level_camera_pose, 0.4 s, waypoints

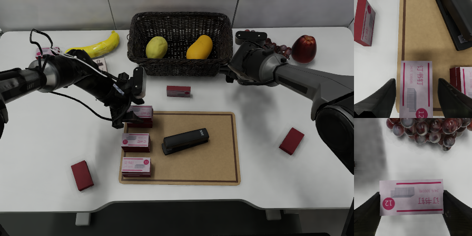R 193 627 449, 25 86 44, 96 -16 -22, 68. L -102 631 342, 50 87 2, -1 3 -100, 48. Camera 699, 0 89 45, 100 1 0
R548657362525586544596484478068 L474658335550587502499503400048

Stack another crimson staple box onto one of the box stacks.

R507651345518587546597477506056 L451650358532593517542502409077
